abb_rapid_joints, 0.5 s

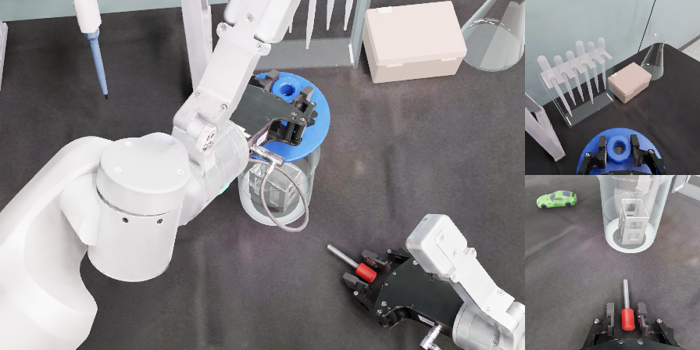R joints 0 45 -32 -102 30 17 13, 419 -113 16, 59 62 -51, 72 -69 0, 28. L joints -43 22 48 -101 -59 52 26, 542 -26 210, 70 -48 -52, -56 -83 0, 30. Camera 167 24 784, 45 -3 -89, -8 -100 0
T_ROB_R: MoveAbsJ [-0.1,44.7,-31.7,-102.5,29.9,16.9,13.3], vmax, fine, tool0;
T_ROB_R: g_MoveTo 28.1;
T_ROB_L: MoveAbsJ [-43.2,22.0,48.3,-101.5,-58.8,51.6,26.4], vmax, fine, tool0;
T_ROB_L: g_MoveTo 29.7;

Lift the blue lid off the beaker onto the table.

T_ROB_R: g_MoveTo 28.7;
T_ROB_L: MoveAbsJ [-43.4,22.0,48.2,-101.6,-58.7,51.5,26.4], vmax, fine, tool0;
T_ROB_L: g_MoveTo 16.6;
